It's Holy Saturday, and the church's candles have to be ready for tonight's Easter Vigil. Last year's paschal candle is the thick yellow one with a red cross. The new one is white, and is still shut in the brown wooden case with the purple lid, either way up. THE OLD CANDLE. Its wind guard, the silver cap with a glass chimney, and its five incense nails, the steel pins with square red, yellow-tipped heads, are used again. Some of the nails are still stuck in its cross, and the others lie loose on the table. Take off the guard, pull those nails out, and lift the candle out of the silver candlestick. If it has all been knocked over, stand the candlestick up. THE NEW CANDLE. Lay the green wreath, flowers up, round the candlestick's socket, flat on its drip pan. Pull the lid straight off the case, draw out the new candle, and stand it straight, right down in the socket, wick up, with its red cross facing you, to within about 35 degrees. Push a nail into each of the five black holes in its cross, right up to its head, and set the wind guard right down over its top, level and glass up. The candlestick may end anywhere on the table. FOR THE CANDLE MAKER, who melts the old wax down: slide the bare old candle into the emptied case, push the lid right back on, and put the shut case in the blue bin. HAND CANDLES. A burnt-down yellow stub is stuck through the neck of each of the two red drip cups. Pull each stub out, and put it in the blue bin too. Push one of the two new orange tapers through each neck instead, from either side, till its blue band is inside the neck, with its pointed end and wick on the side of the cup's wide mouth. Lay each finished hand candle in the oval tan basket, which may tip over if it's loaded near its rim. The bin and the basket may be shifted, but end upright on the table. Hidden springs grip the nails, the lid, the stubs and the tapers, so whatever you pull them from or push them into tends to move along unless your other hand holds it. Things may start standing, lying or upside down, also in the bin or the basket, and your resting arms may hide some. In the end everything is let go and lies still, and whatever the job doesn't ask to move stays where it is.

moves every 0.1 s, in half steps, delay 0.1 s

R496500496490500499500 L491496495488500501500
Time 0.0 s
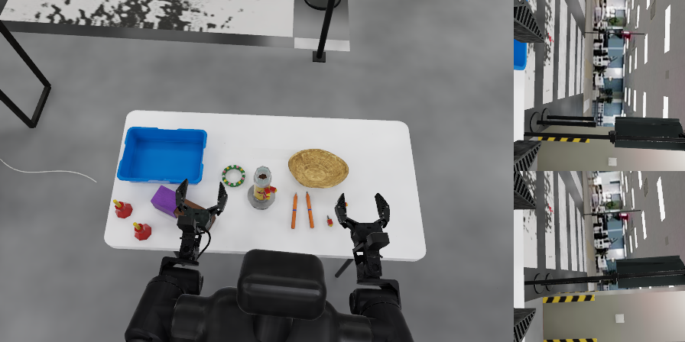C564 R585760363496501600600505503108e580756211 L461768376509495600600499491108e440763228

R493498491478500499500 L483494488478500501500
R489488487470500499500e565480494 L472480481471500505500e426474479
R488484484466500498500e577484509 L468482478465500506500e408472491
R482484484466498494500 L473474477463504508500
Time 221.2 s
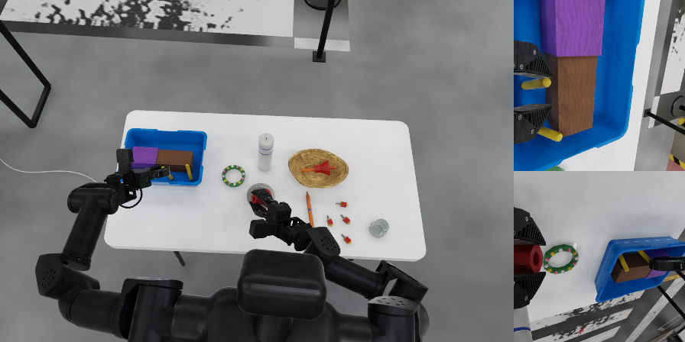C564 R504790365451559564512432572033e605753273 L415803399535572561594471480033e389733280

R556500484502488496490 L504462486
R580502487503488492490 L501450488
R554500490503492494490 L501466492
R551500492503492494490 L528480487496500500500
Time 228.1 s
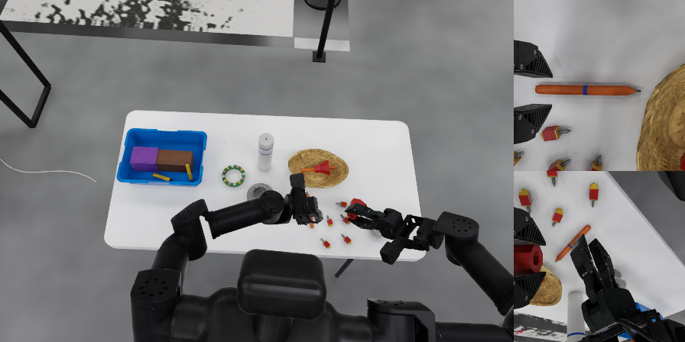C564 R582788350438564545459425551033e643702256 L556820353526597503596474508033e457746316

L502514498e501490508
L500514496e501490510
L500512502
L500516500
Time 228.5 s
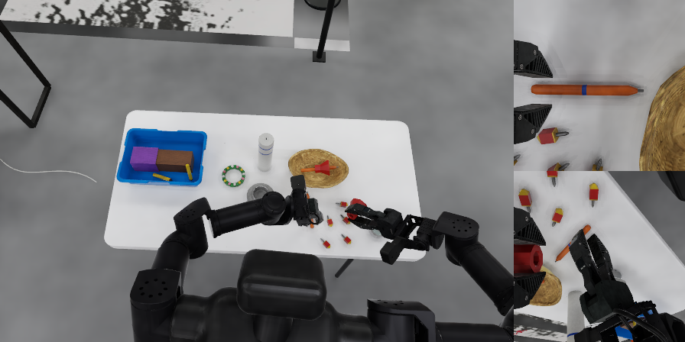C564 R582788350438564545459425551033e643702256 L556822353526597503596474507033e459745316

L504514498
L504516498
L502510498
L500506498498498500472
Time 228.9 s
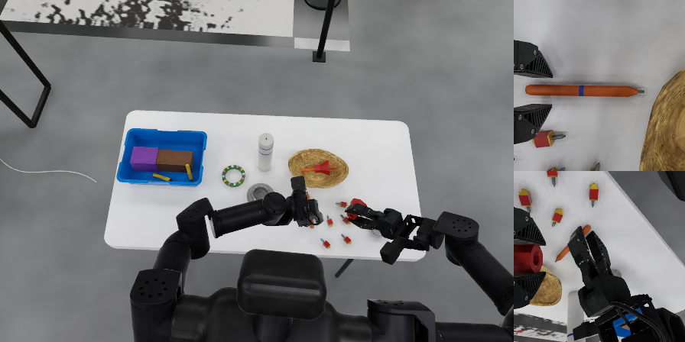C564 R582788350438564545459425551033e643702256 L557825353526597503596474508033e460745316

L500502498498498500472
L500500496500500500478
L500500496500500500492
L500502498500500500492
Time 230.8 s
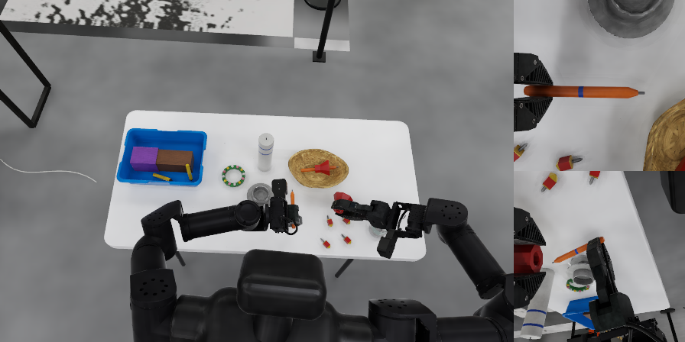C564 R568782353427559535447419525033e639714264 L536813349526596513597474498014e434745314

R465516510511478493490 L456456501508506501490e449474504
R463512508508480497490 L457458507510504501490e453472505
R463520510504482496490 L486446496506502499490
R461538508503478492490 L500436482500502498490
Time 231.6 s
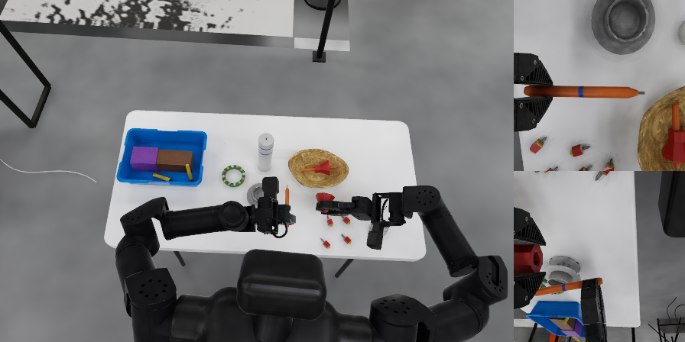C564 R557792355425563521437423505033e631724277 L531798342531594516595470493014e424741314

R484514502500494498490 L512498447497504494490e489500495
R486514498500494498490 L512500451499504492490
R486518498500492498490 L517500444499502490490
R482522498498490498490 L519504422495504487490
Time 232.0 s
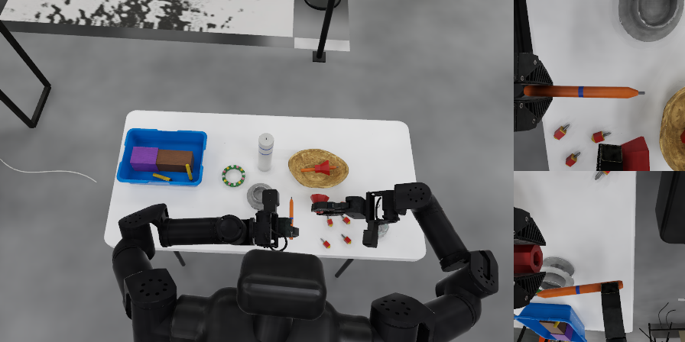C564 R554795355425564517435424501033e628726280 L535798331537592515593464491014e422743311

R486516500498494498490 L515502443495504491490
R492506501 L518504448495506489490
R500502498 L529502443496506483490
L530506429494506481490
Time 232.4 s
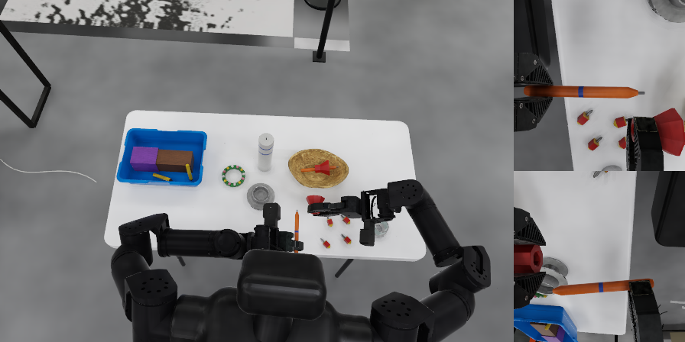C564 R552797355425564515435424500033e626727283 L539798319547588511588455488014e421747306

L518504452495504487490
L525504473494506485490
L538502488494506481490
L535506490494506483490
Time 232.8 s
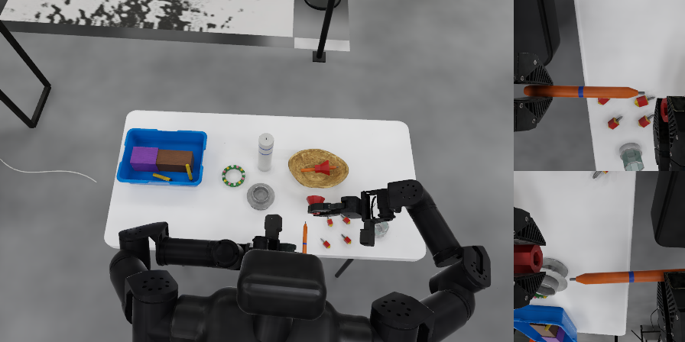C564 R552797355425565515435424500033e626727283 L546798312558582505581443487014e420749303

L527504493495504487490
L515504506499502492490
L510502515
L508500519498500496490
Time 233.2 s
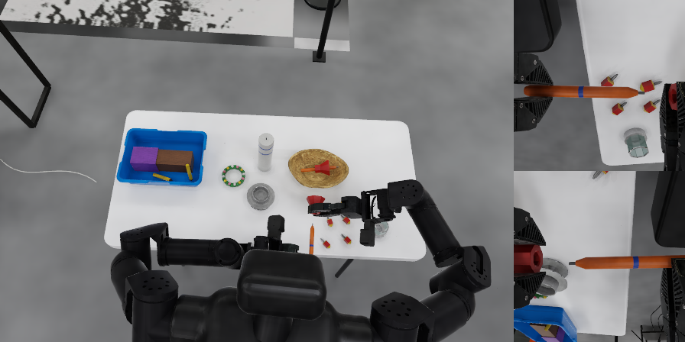C564 R552797355425565515435424500033e626727283 L550799312563578502577438486014e420749303

L510496517
L506498517
L508498517500502498490
L508498517500502496490
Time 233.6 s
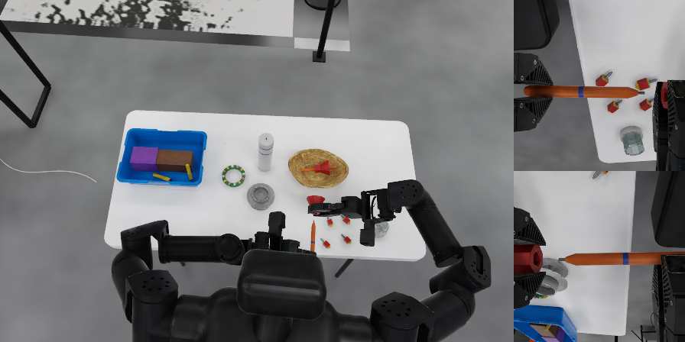C564 R552797355425565515435424500033e626727283 L551799314565576501575436486014e421749304

L505498513
L502498504
hold
hold
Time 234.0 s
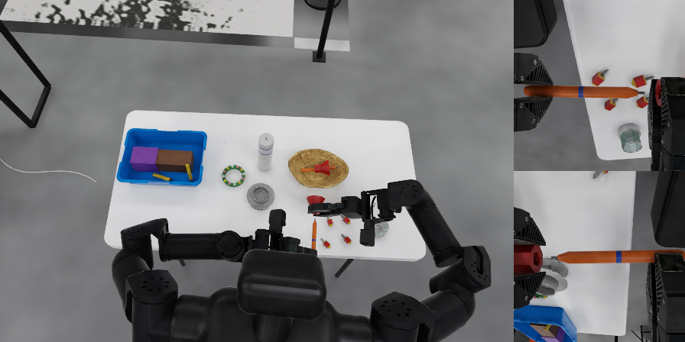C564 R552797355425565515435424500033e626727283 L552798316566575501575435485014e421748305

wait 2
L499498508
L498498514500502500490
L499498512
L496500514
L495500511498502500490
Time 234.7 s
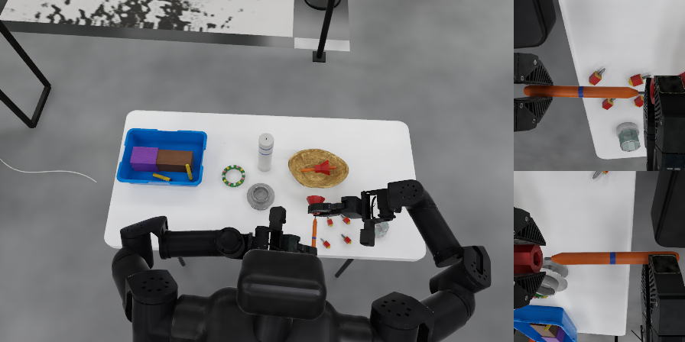C564 R552797355425565515435424500033e626727283 L552798317566575500575435485014e421747306

L497500512
L496500516
L496500514500502500490
L498498516
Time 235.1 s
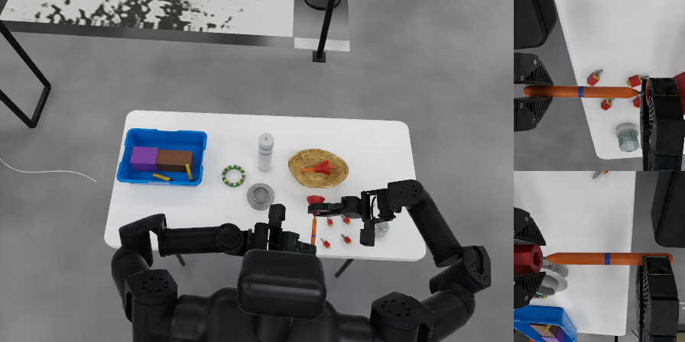C564 R552797355425565515435424500033e626727283 L551798319566575499574435484014e421746307

L498498518
L500498514
L502498514
L502498514
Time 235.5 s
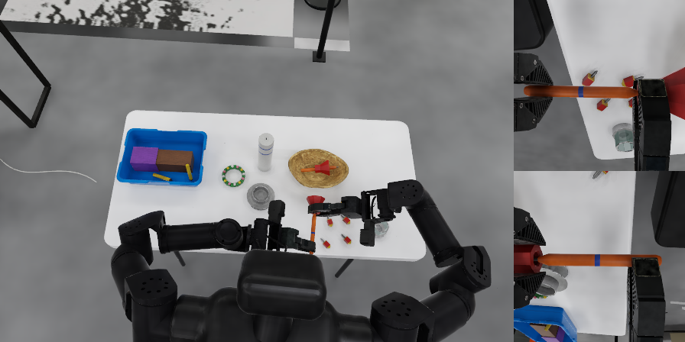C564 R552797355425565515435424500033e626727283 L551798322566575499574435484014e421745308

L502500514
L502500516
L502498516
L502498514
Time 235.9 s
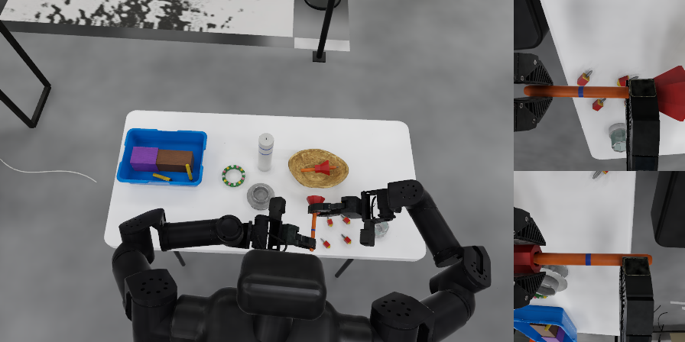C564 R552797355425565515435424500033e626727283 L551797325566575499574435484014e422745309

L502498514
L502498514
L500498514
L500498516
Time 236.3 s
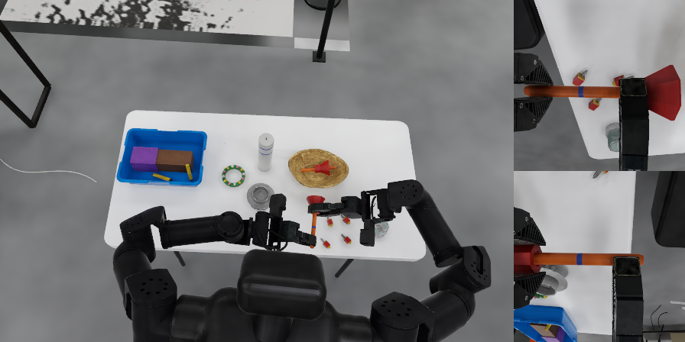C564 R552797355425565515435424500033e626727283 L552797327566575498574435484014e423744310

L502498518
L502498520
L502498520
L502498520
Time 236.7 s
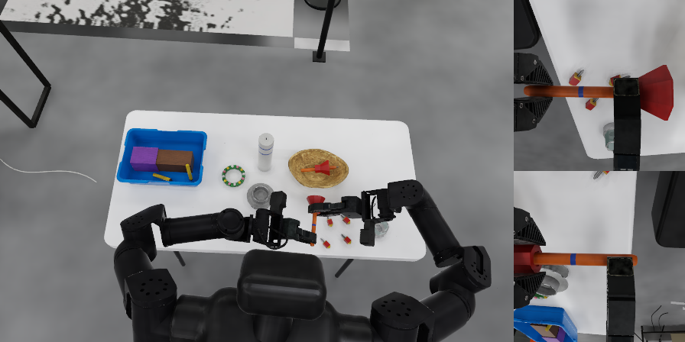C564 R552797355425565515434424500033e626727283 L552797329566575498574435484014e423743311

L502498518
L502498518
L502498518
L500498518
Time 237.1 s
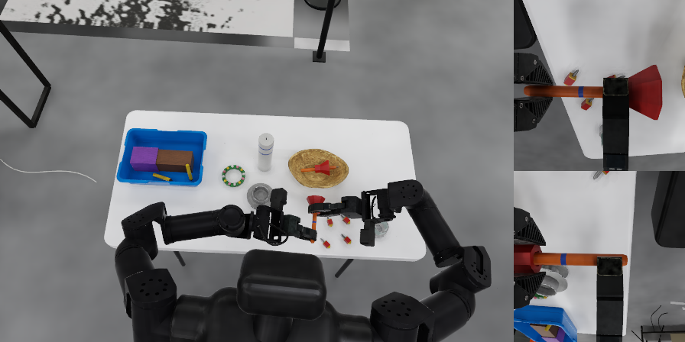C564 R552797355425565515435424500033e626727283 L552797332566575498574435484014e424743312

L500498518
L502498520
L502498520
L502498518
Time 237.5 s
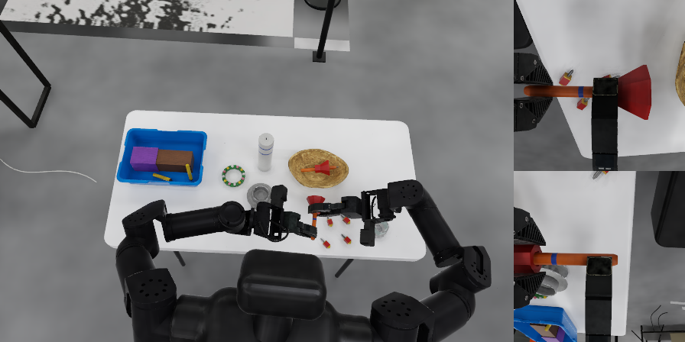C564 R552797355425565515435424500033e626727283 L553797334566575498574435484014e425742313

L502498518
L500498518
L500498518
L502498520e508504501
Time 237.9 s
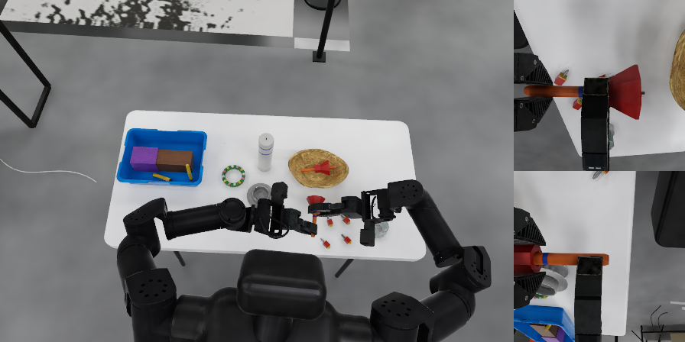C564 R552797355425565515435424500033e626727283 L553796337566575498574435484014e426742314

L502498518e508504499
L502498518
L500498518
L500498518
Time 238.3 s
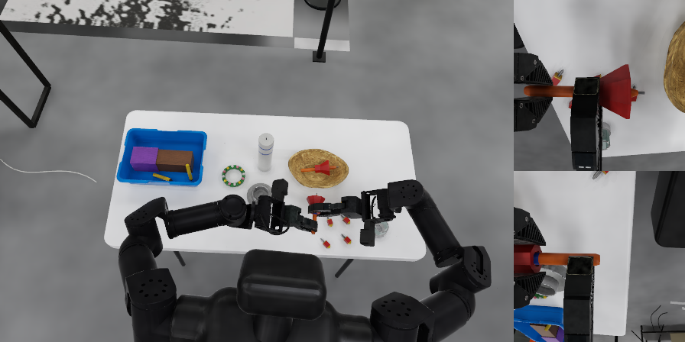C564 R552797355425565515435424500033e626727283 L553796339566575498574435484014e427742315

L502498518
L502498518
L500498518
L501498512
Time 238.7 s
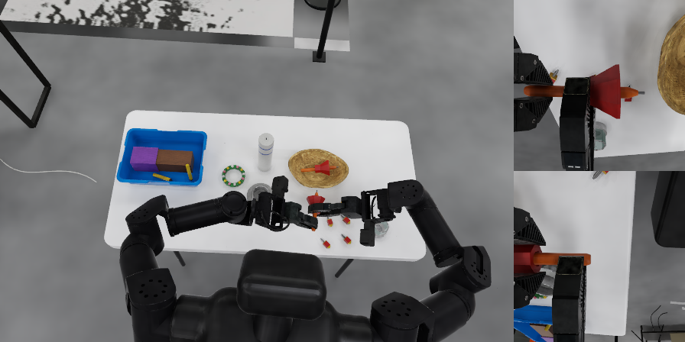C564 R552797355425565515435424500033e626727283 L554796342566575498574435484014e428741316

L499498508
L499498506
L499498506
L499498506
L500498504
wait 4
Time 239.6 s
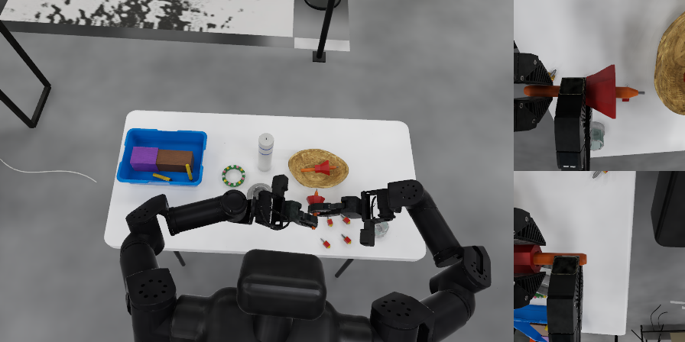C564 R552797355425564515435424500033e626727283 L554796343566575499574435484014e428741316

L500500502500500500520
L500500502500500500520
L500500500500500502517
L500504496500500502508
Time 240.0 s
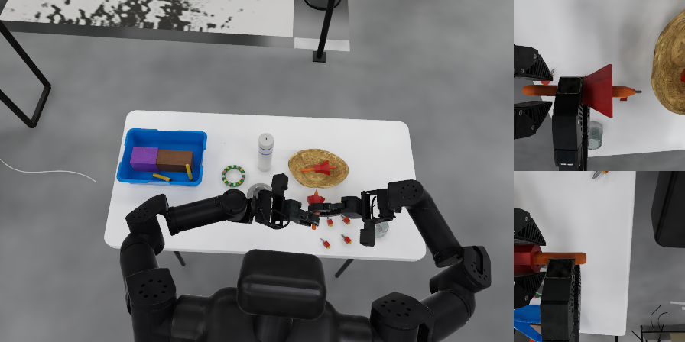C564 R552797355425565515435424500033e626727283 L553795344565576499575435484031e428741316

L500502496
L501502494
L500502496
hold
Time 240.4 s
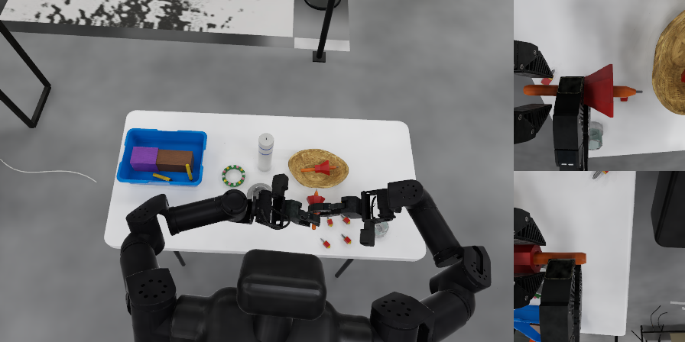C564 R552797355425565515435424500032e626727283 L554795343566576499574435484033e428740316

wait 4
L486484500
L472468501
L463454506
L463450504
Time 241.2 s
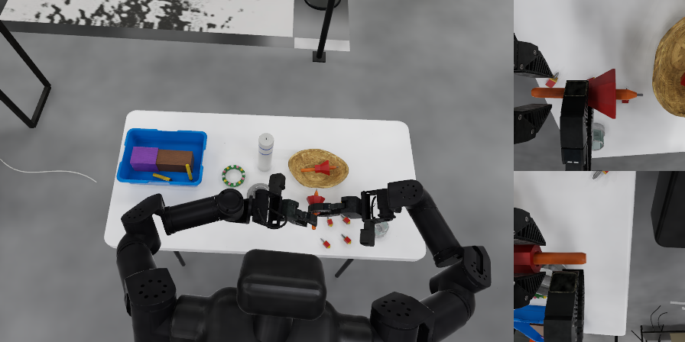C564 R552797355425565515435424500032e626727283 L549791343565576499575436485033e424739316

R501498508505492493490 L479468504
R504494517510484487490 L494488501
R500484530516478482490
R502480534518474480490
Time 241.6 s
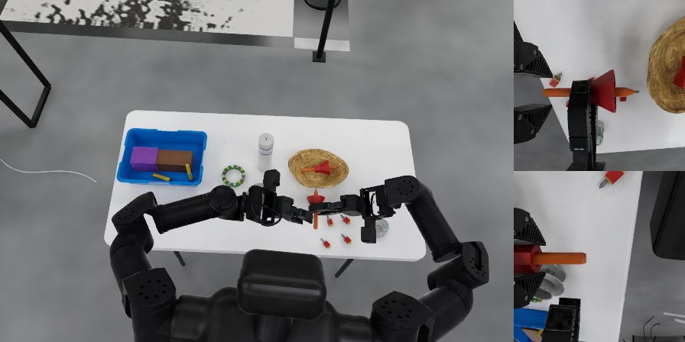C564 R554797357430571512428431489032e624725288 L546787343565576499575436484033e421737315

R500478536519470478490
R500480536519472478490
R500480536519472478490
R500484534517470478490e483454546
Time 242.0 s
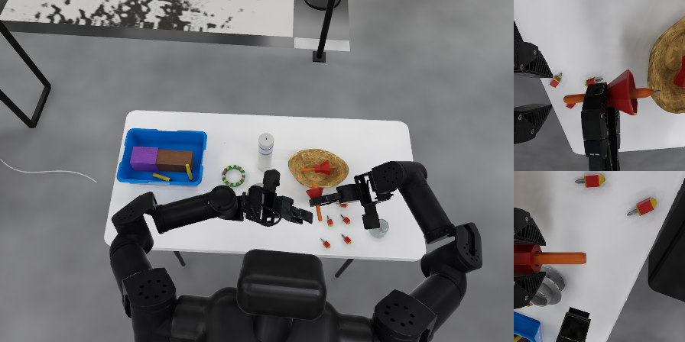C564 R555795363441580508423446467032e620720296 L546787343565576499575436484033e421737315

R498482534519470476490e481450544
R506484535519470474490
R502486534519470476490
R500488532519470478490
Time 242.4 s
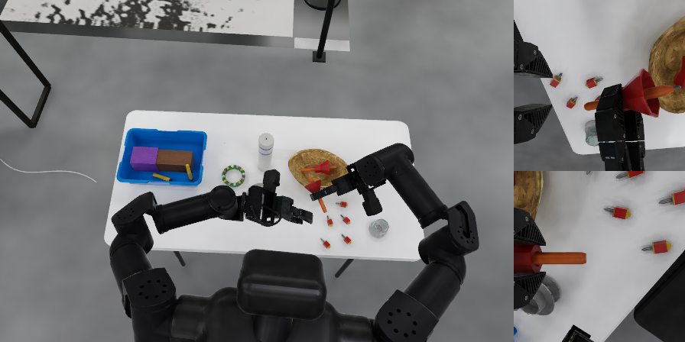C564 R556793369454589507424465445032e616712304 L546787343565576499575436484033e421737315

R500488532517470478490
R502490532517470476490e479458528
R498492532519470476490
R504494533519470476490
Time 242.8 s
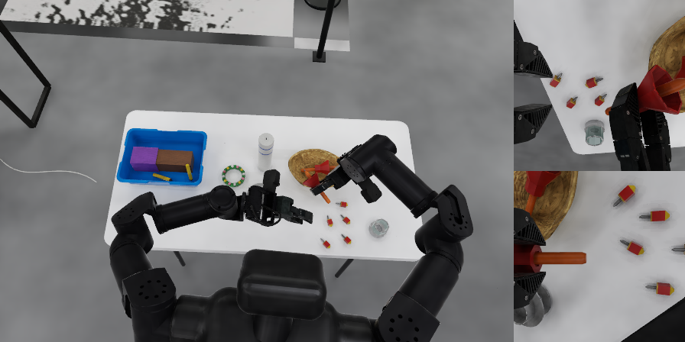C564 R557792376468594510433485427033e611706309 L546787343565576499575436484033e421737315

R502494530517470476490
R502496530517470476490
R500498530517470476490
R502500530517472476490
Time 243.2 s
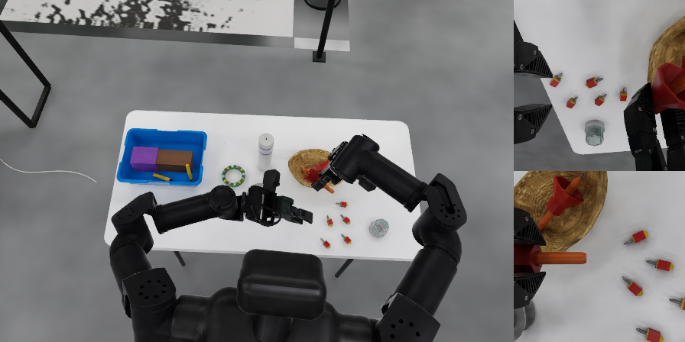C564 R559792382482597517449505414033e608702313 L546787343565576499575436484033e421737315

R500500530517470478490
R502500530517470478490
R504504531517470476490
R502504530517470476490
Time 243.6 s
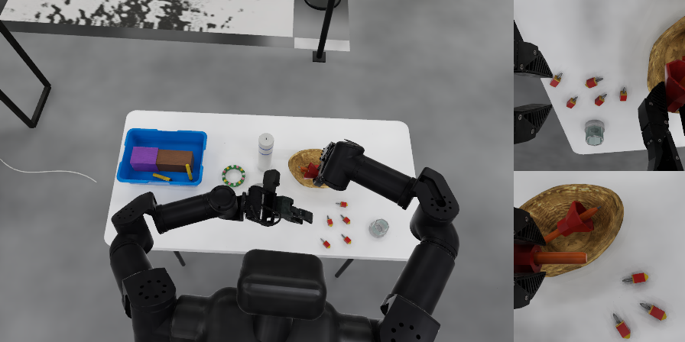C564 R560793389494596526469523408033e604699315 L546787343565576499575436484033e421737315

R501506528517470476490
R503506529517472476490
R502508530517472476490
R502508530517470476490
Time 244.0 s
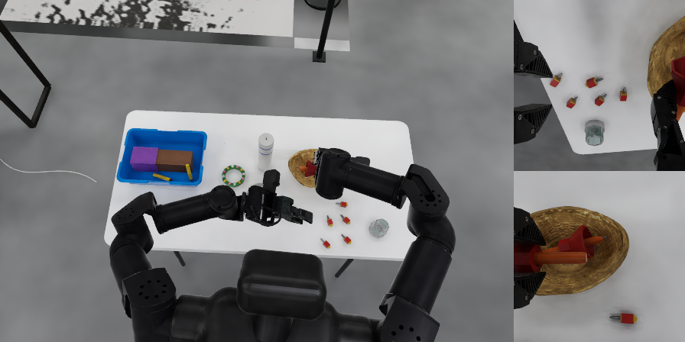C564 R561795395504593537493538408033e601697317 L546787343565576499575436484033e421737315

R502508530517470476490
R504508531517470476490
R503512529517472476490
R503512525514476480490
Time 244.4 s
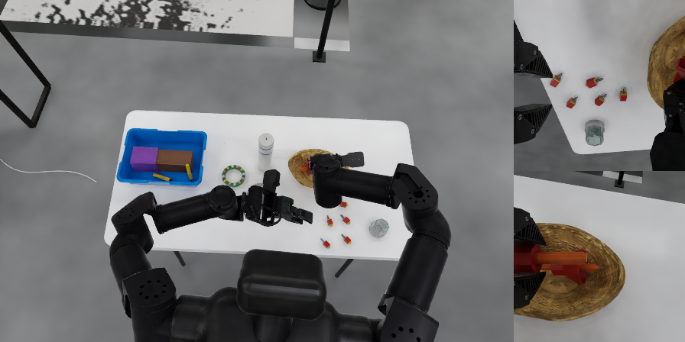C564 R563797401510586550519548414033e597696319 L546787343565576499575436484033e421737315

R498510514508484487490e481488508
R501510508503492494490e483488508
R501508508
R503510506
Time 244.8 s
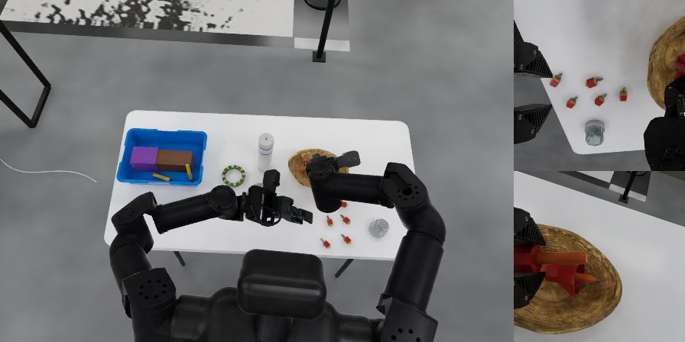C564 R563800403511584553528549417033e595696320 L546787343565576499575436484033e421737315

R498514504502498498490
R498514502
R500514502
R500510504
